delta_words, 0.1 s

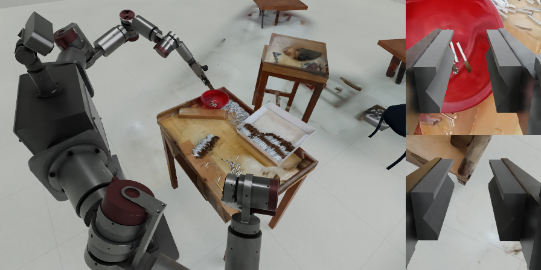R 139 758 356, 22 93 30, 88 -6 -47, 23. L 44 746 1090, 53 85 10, 29 -7 -95, 21. Camera 917, 0 73 69, 100 0 0

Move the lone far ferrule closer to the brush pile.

R right 3 up 2 away 11 tipaway 1 tipleft 1 close 1 L right 0 open 1
